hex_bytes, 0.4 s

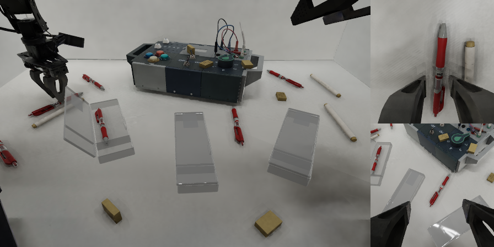R 174 57 316, -41 69 59, 87 9 49, 68. L -343 278 515, 0 100 2, 81 1 -59, 27. Camera 312, 0 59 81, 100 0 0

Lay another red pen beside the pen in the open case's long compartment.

80080080080080080000080680088C7FA7F980A97D
